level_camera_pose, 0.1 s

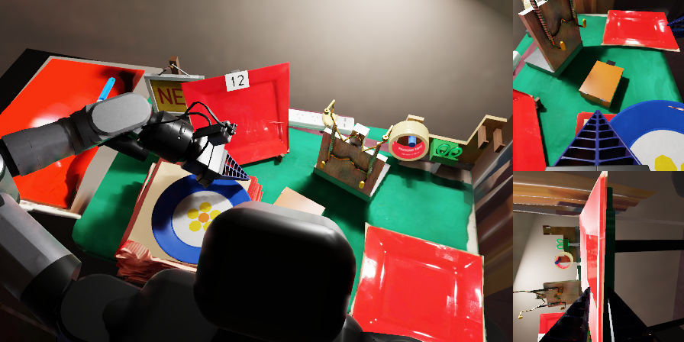R 309 825 132, 45 24 86, -5 97 -25, 24. L -23 718 471, 83 54 -13, -15 0 -99, 0. Camera 843, 0 83 56, 100 0 0
R577706283545524586495597475024 L494680368583554487485500401000

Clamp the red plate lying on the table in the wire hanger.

R578708286554520582494598480024 L494680368583554487484500401000
